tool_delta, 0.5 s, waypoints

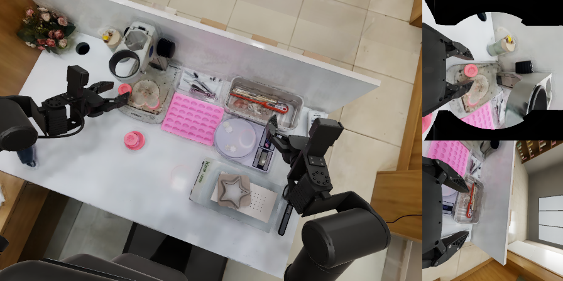R 235 596 166, 13 60 79, 99 1 -16, 108. L -317 726 301, 37 71 60, 85 0 -53, 65. Camera 780, 0 99 17, 100 0 0

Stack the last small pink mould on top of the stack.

L501501518500500500471
